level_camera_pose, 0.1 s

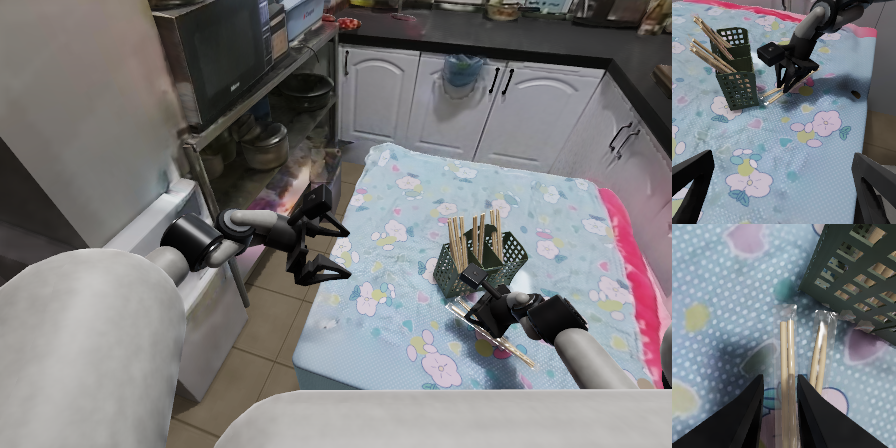R 313 686 383, -30 88 37, 73 -4 68, 21. L 14 447 369, 89 45 1, 1 1 -100, 89. Base. Camera 730, 0 71 70, 100 0 0
R578671346470588537573496568021 L504612342589545501501501400089 B500500500

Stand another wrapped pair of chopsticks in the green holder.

R579672346471588537573496569021
